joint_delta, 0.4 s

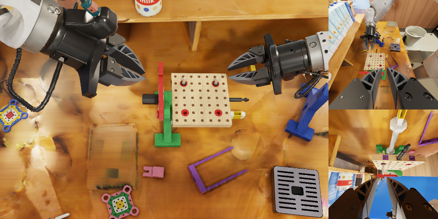R joints 19 -42 -58 -76 -93 27 -59, 460 -138 189, 3 89 -45, -100 2 -2, 21. L joints -54 -34 45 -108 -79 23 -58, 360 74 350, -1 -69 -72, -100 1 1, 21. Camera 94 39 784, 42 -1 -91, -4 -100 0

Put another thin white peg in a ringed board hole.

R506509497505503499486501 L500500500500500500500499
